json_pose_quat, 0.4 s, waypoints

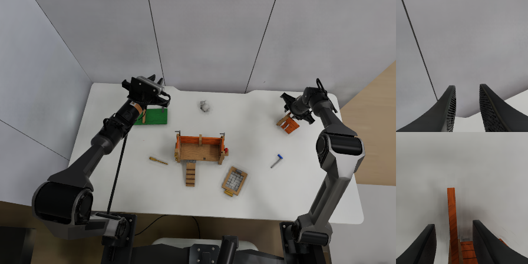R 485 -355 72, 25 -2 -97, -68 -71 -16, 33. L 456 189 312, 90 -36 -23, -39 -92 -9, 22. Camera -32 36 968, 42 1 -91, 4 -100 1
{"right": {"position": [0.485, -0.355, 0.072], "rotation": [0.040, -0.918, 0.376, -0.117], "gripper": 0.033}, "left": {"position": [0.456, 0.189, 0.312], "rotation": [0.090, 0.760, -0.185, 0.616], "gripper": 0.022}}

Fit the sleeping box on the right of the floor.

{"right": {"position": [0.485, -0.354, 0.076], "rotation": [0.042, -0.919, 0.373, -0.122], "gripper": 0.000}, "left": {"position": [0.455, 0.190, 0.312], "rotation": [0.091, 0.759, -0.185, 0.617], "gripper": 0.023}}
